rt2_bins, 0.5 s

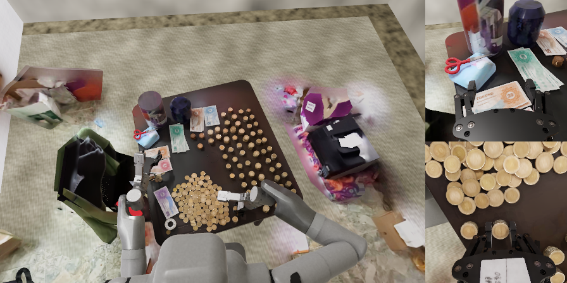R 309 -153 34, 8 33 -94, 98 -20 1, 24. L 573 229 110, 96 -13 -24, -14 -99 0, 70. Camera 18 -40 1238, 47 -2 -88, -5 -100 -1

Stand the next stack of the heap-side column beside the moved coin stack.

0 128 128 120 128 128 128 205 128 128 128 128 128 128 0
